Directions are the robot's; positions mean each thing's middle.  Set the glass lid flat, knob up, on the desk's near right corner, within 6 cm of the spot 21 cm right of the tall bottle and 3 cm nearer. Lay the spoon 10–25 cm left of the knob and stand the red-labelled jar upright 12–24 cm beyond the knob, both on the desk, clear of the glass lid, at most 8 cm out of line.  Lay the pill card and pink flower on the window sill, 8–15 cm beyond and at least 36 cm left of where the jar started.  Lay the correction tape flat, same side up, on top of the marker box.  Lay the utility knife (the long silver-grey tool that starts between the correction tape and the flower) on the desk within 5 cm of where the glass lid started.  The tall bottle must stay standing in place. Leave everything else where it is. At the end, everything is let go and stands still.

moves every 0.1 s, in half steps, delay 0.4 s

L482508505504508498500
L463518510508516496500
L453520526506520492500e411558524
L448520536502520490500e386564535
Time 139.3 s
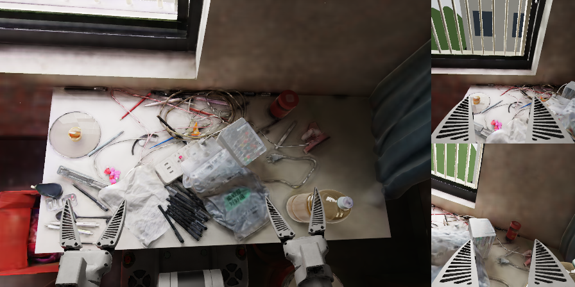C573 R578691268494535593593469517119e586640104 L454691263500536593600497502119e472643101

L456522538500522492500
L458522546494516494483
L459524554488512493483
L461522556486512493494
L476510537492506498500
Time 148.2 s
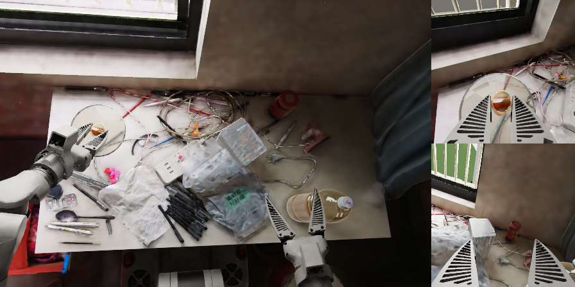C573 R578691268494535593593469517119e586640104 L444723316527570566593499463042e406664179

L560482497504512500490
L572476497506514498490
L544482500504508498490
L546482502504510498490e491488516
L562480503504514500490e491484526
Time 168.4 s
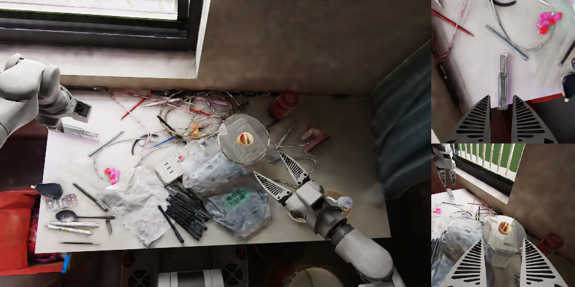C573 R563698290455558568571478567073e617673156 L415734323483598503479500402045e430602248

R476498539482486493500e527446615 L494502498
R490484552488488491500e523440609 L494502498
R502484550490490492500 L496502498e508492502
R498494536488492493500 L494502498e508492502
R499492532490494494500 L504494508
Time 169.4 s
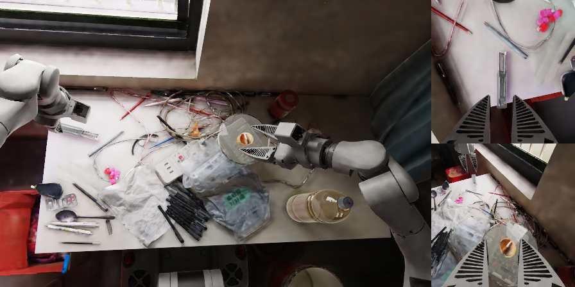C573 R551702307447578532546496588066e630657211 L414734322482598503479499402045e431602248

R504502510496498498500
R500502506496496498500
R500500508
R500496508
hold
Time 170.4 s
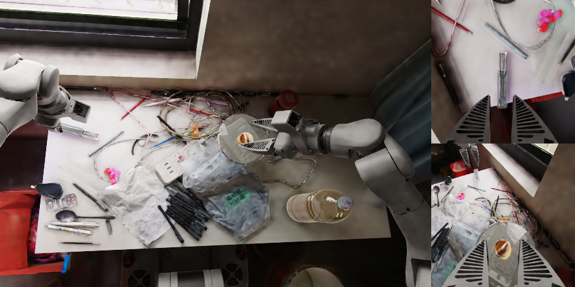C573 R551703310448582525542499591066e629651220 L414734323482598503479500402045e431602248

R502546496
R500538496
R502528498
R502516500498500500491
R500508498498500500491
R500500500500500500483
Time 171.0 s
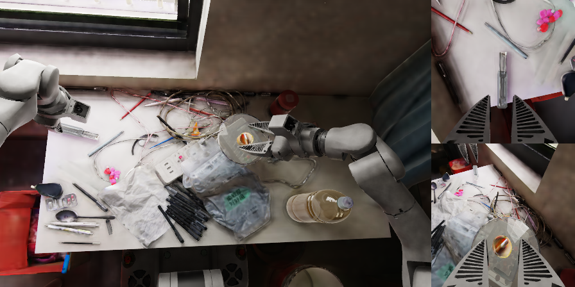C573 R552710310448582525542499591066e628654217 L414734323482598503479500402045e431602248

R500500500500500500483
R500502500500500500483
R500502498500502500483
R500496498500502500491
R500488498500500500491
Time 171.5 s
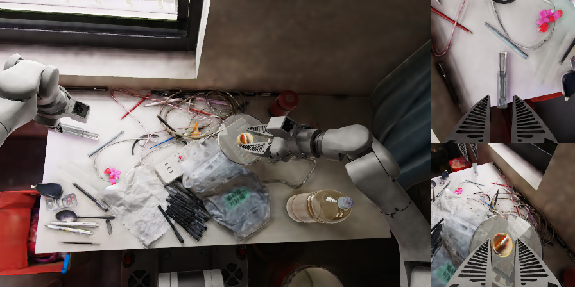C573 R552713310448582524542500591046e628655217 L414734323482598503479500402045e431602248

R500470498500500500491
R500454500
R498446500
R498446500
R498464500
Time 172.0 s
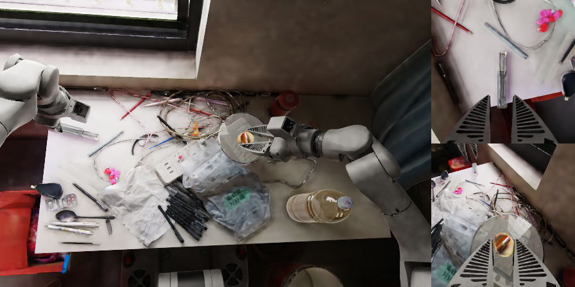C573 R552712310449582525542499591042e628655217 L414734323482598503479500402045e431602248

R498484502
R498494498
R498496498
R498496498
R498496498
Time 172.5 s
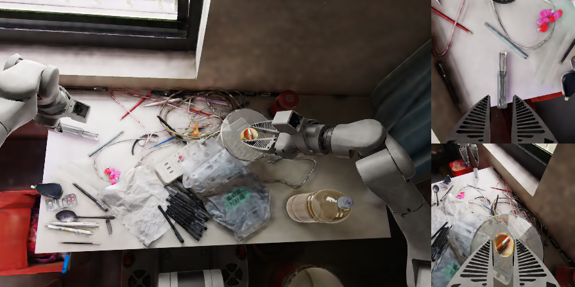C573 R552703310449582525543499590042e629651220 L414734323482598503479500402045e431602248

R498496498
R498496498
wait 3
R514486499500508502490
R526476499500514506490
R550494496500516506490
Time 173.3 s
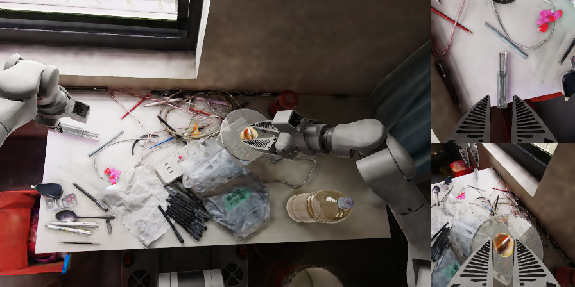C573 R552702310449582525542499591042e629651219 L414734323482598503479500402045e431602248

R568510493498516504490
R574520491498516504490
R576524494498516504490
R574532491496514502490
R574534493496514502490
R546524494498508500490
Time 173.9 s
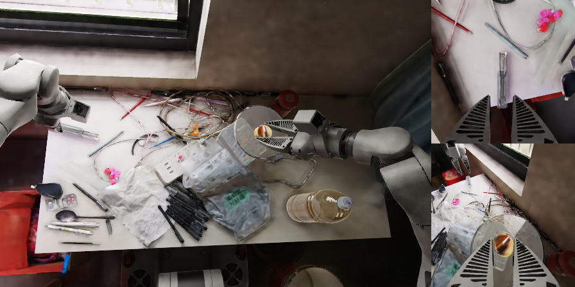C573 R561697311448579531552500585042e633650214 L414734323482598503479500402045e431602248

R546528492498510500490
R560522501500514502490
R572534497498514502490
R544528494496508502490
R546530494496510500490e493522482
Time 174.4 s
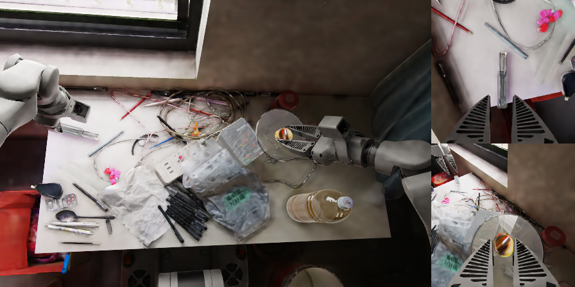C573 R579700311450578538562502578042e637650203 L414734323482598503479500402045e431602248

R562528499500514500490e491526476
R570536495498518502490
R544532492496510500490
R546528494498512498490
R562528497500516498490
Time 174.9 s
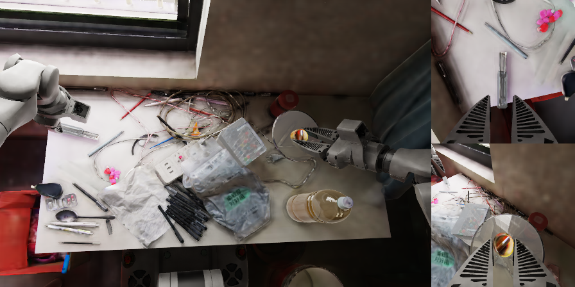C573 R593703312453577543570503571042e638651196 L414734323482598503479500402045e431602248

R574540491498520500490
R546532492496512500490
R545532488496512498490
R559532485498516498490
R573542479498522498490
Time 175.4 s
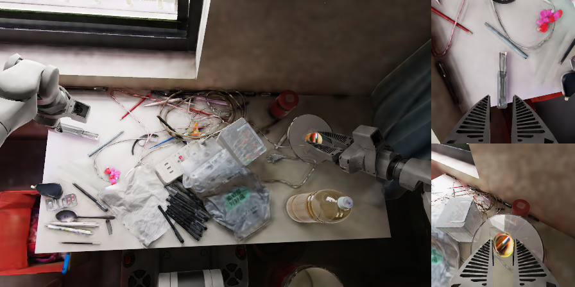C573 R607709311458577548579504561042e637655191 L414734323482598503479500402045e431602248

R547534484496514500490
R541534476496512500490
R554534468496516498490
R562542461496520496490
R537532472496512498490
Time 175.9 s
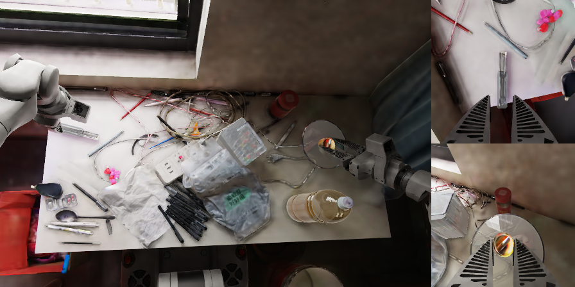C573 R620715309465578552586505550042e636658185 L414734323482598503479500402045e431602248

R534532466496510498490
R546532456496514498490
R553540444496516498490
R534530462496510498490
R530528459496506498490
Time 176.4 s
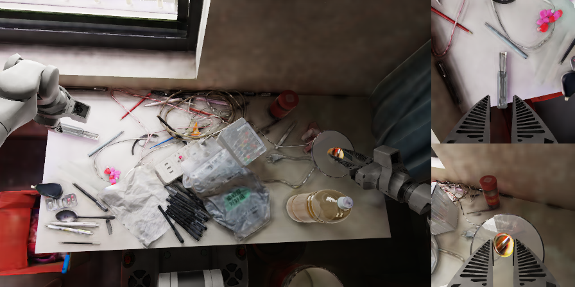C573 R631720302472579554592505540042e634661179 L414734323482598503479500402045e431602248

R538526450498508496490
R543532438498510496490
R526526457498508498490
R526524455498506498490
R535524446498506496490
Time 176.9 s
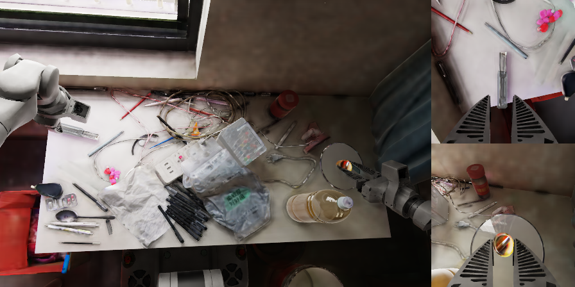C573 R640726293478580555595505530042e632663170 L414734323482598503479500402045e431602248

R539532434496506496490
R524522455
R524522455498504498490
R531524445500506496490
R535532434498506496490
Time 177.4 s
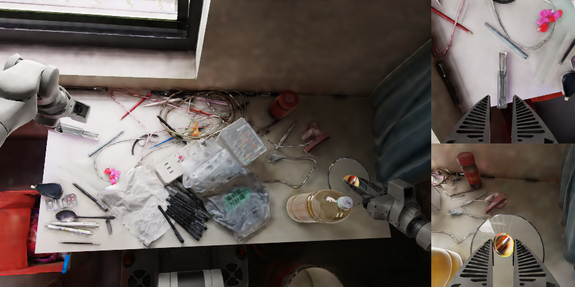C573 R648731280483581556597504524042e629664159 L414734323482598503479500402045e431602248

R522524455
R520528459498502496490
R524534457500504496490
R526536455500506496490
R524530463500504496490
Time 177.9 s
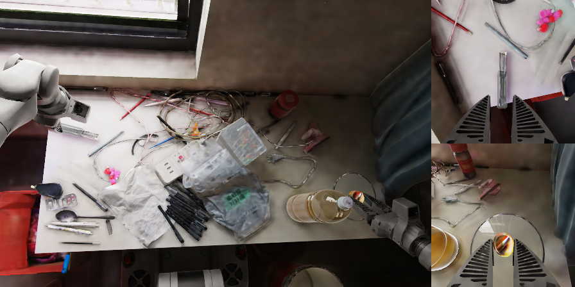C573 R655736269486582556598502520042e626663149 L414734323482598503479500402045e431602248

R517520475
R511522486
R504526492
R502526496
R506520498
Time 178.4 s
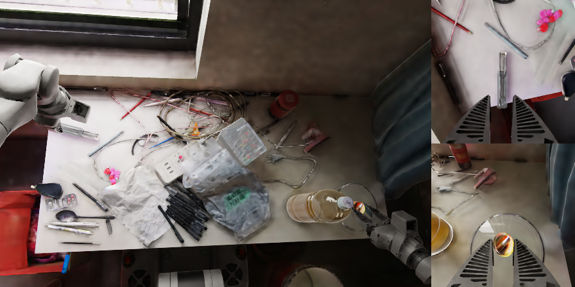C573 R659742261489582557598501518042e622664144 L414734323482598503479500402045e431602248

R506516498
R504516496
R504516496
R504516496
R504514498
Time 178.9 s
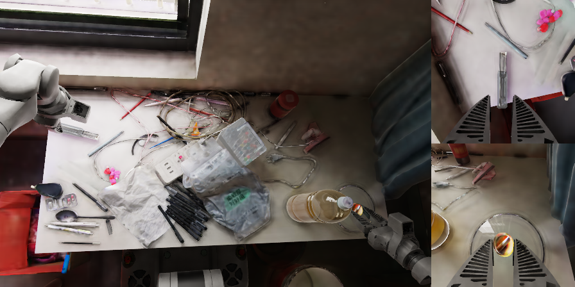C573 R659746260489582557598501518042e621664143 L414734323482598503479500402045e431602248

R504510498498500498518
R504506498498500498518
R504506496498500498513
R504508494
R504508494
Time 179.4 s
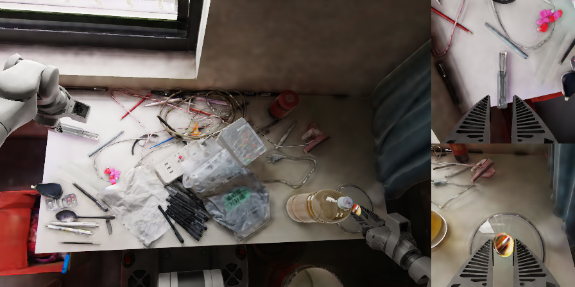C573 R659749260489582557598501518044e621665144 L414734323482598503479500402045e431602248

R502508494
R502508496
R502508496
R504506494
R504506494
R504506494
R504506494
R504506494
R502506496
R500506496
R500504498
R500502498
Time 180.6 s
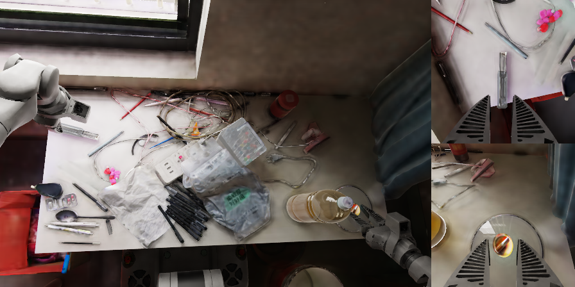C573 R659749260490582557598500518059e621665144 L414734323482598503479500402045e431602248

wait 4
R500482498
R500464498
R491434514500496500500
R479414525500490502500
R468434545502488502509
R459464556500490502509
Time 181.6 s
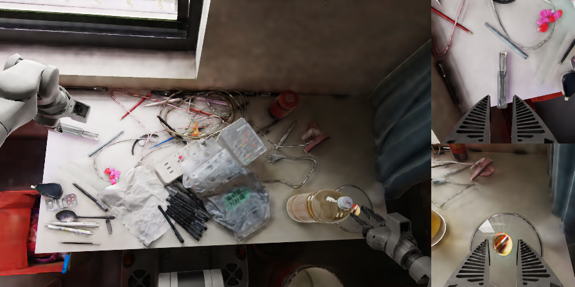C573 R660747259491582556598499517059e621665144 L414734323482598503479500402045e431602248

R453474564500490504505
R472480545502494502500
R474484545502494502509
R463488556502492502509
R461480570502492502505
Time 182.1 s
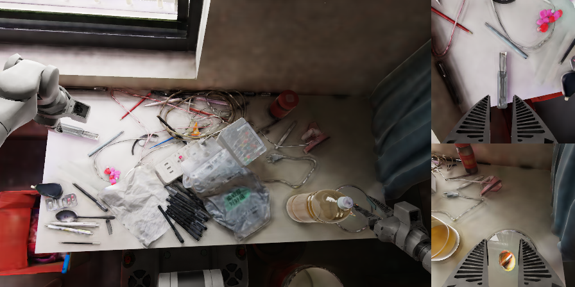C573 R654734268486583554597500524066e627661149 L414734323482598503479500402045e431602248

R476484547
R476482547502496502509
R463488556502494502509
R461482568502492502505
R476482547
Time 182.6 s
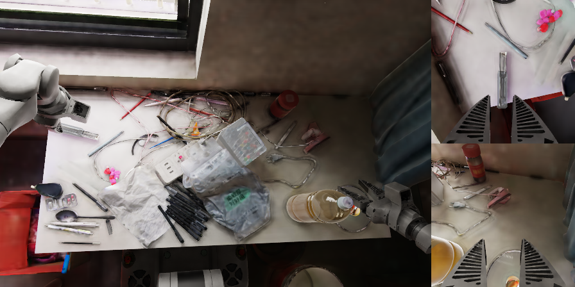C573 R647731280483583554595501530074e631662159 L414734323482598503479500402045e431602248

R478478547504496500509
R463484554502494502509
R457476566502492502505
R478476547
R476474547504496500506
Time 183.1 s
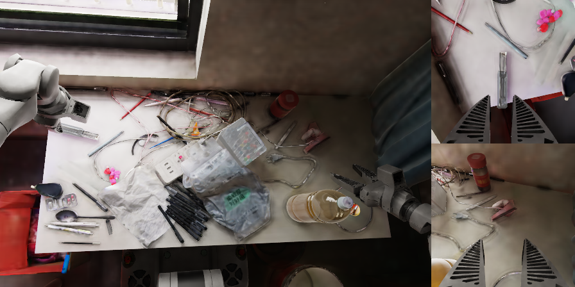C573 R640729291480582553594501535084e633662170 L414734323482598503479500402045e431602248

R462478552502494502506
R457468564504492502500
R478472545
R476470545504496500500
R460474550502496502500
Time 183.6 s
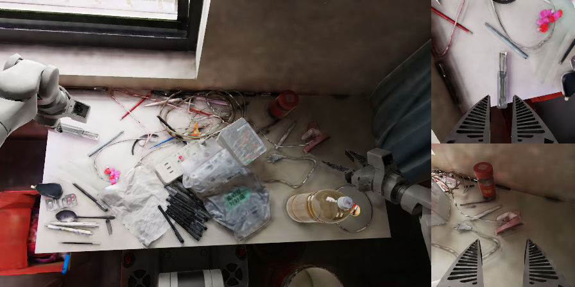C573 R631727303476582552592501540094e634661180 L414734323482598503479500402045e431602248

R455462562502494502500
R474468545e504482540
R474466547504496500500
R462474552504494500500
R455462564506494502500
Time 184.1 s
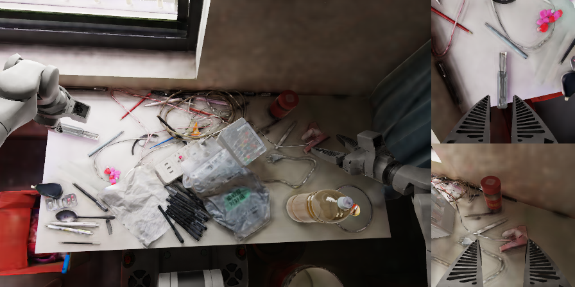C573 R622723314474582551589501545095e634660191 L414734323482598503479500402045e431602248

R474468545
R472474545504498502500
R464488544502496500500
R466478550504494500500e490488546
R472478543e492486538
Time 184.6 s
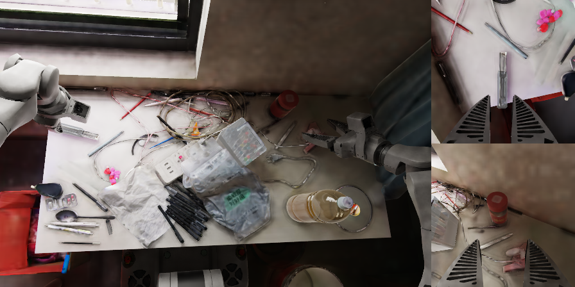C573 R613718325471581551587500549095e633657203 L414734323482598503479500402045e431602248

R482476535
R481486527504496502500
R481500519
R485498519502496502500
R487498515
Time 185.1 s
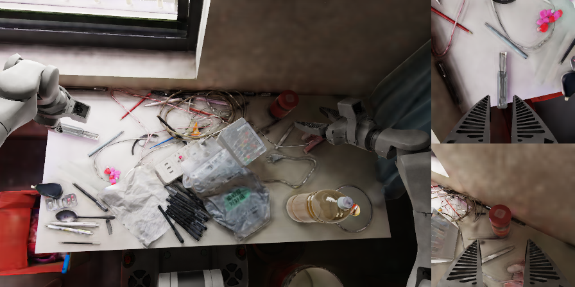C573 R606716334470581550585499552095e630656211 L414734323482598503479500402045e431602248

R491496516
R489500512502498500500
R489500512
R489500512500496502500
R491498512
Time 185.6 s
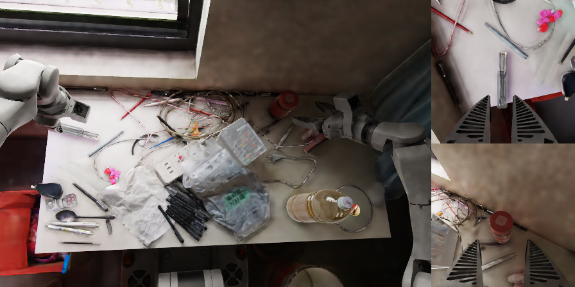C573 R604716337468581550584500554095e628656215 L414734323482598503479500402045e431602248

R496492510
R496494506
R496496504
R496498502
R496498502
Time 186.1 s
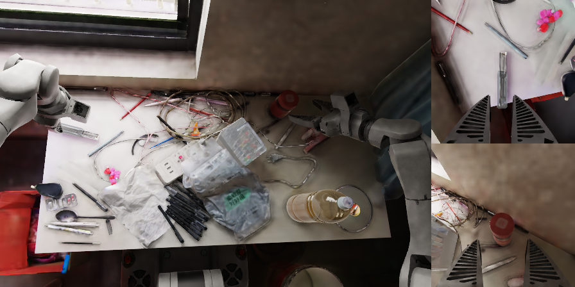C573 R602717339467581549583500555095e627656217 L414734323482598503479500402045e431602248

R496498502
R496498502
R496498502
R496498502
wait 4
R494514508
R487530513
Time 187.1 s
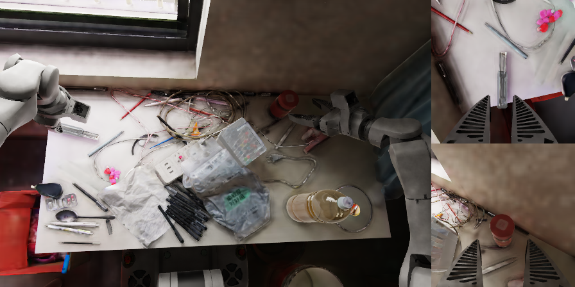C573 R602717339467580550583500556095e627656218 L414734323482598503479500402045e431602248

R483542519
R481544523
R481544525
R481544527
R483544529
R483542529
R489532522
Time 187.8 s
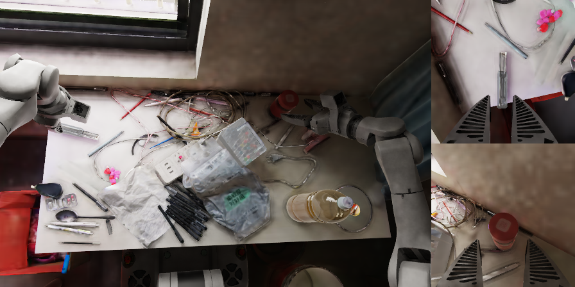C573 R599725342467581549583500556095e623659220 L414734323482598503479500402045e431602248

R493524512
R498514506502500498460
R500506502502500498460
R500502500500500500460
R500502498500500500460
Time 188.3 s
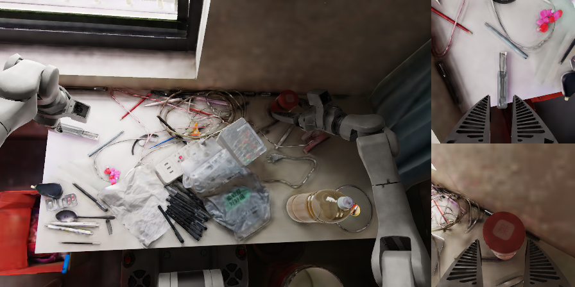C573 R595736348467580549583500556095e616662224 L414734323482598503479500402045e431602248

R502502498500500500460
R502502498500500500460
R502496498
R502488498
R502462498
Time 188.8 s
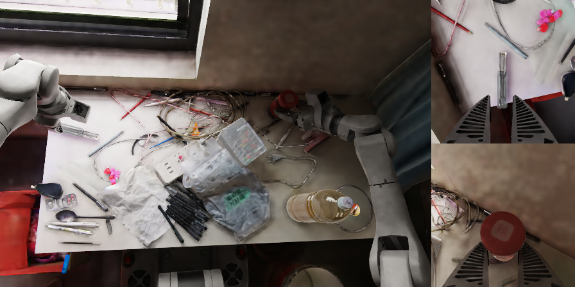C573 R594738349467580550583499556064e615663224 L414734323482598503479500402045e431602248

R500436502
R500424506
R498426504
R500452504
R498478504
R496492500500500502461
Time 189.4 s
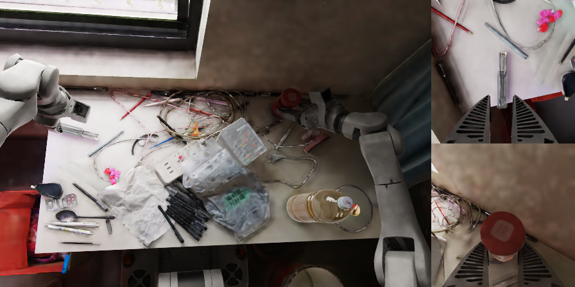C573 R595731348467581549583499556064e617661224 L414734323482598503479500402045e431602248

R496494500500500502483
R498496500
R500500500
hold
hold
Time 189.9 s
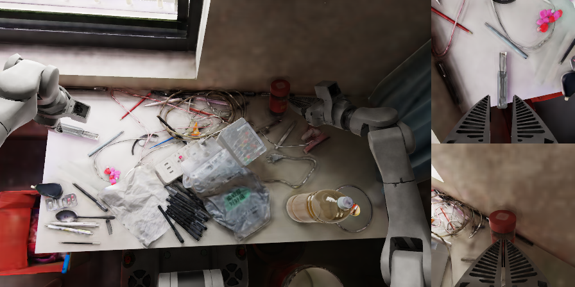C573 R595724349467580550583499556002e619658225 L414734323482598503479500402045e431602248

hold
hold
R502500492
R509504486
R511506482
